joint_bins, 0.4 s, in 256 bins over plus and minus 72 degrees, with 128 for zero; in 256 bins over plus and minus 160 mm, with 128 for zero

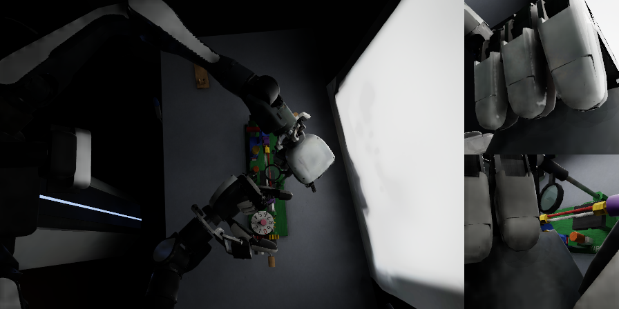R joints -32 -62 35 -139 -47 -38, 460 -105 287, 89 -41 -22, -42 -91 1, 89, tips 27 131 70, 32 14 79, 22 72 5, 35 72 -11, 51 70 -24. L joints 3 -83 85 -28 22 100, 527 14 195, -40 -35 -85, 66 -76 0, 15, tips 37 -92 70, 37 -49 71, 19 -71 12, 34 -70 -2, 41 -78 -26. Camera 358 -130 866, 3 29 -96, 99 -11 0

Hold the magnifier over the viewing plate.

128 128 128 128 128 128 252 128 128 128 128 128 128 128 128 128 128 128 128 128 128 128 129 128 129 125 128 131 0 128 128 128 128 128 128 128 128 128 128 128 128 128 128 128
